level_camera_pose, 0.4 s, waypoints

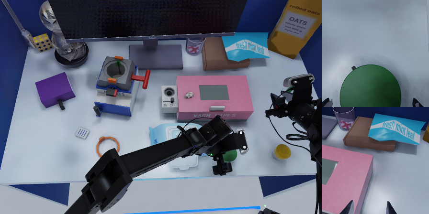R 380 653 390, -20 50 84, 97 0 23, 33. L 238 814 254, 61 79 7, 10 1 -99, 83. Camera 851, 2 89 46, 100 -2 0
R595663347480550584597500523033 L560704313561579507510501401083

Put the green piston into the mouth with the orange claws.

R595663347480550584597501523034 L563706313561579506509501400083
